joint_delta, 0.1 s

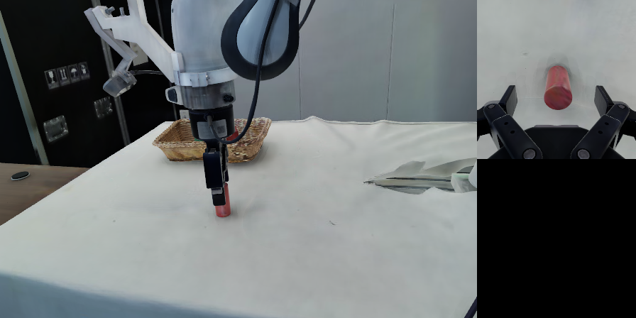R joints 8 21 4 -134 -4 155 0, 497 116 45, -1 0 -100, 26 -96 0, 88. Camera 268 663 352, 30 -87 -38, -95 -29 -9

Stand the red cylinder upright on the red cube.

R502505497502496505505500
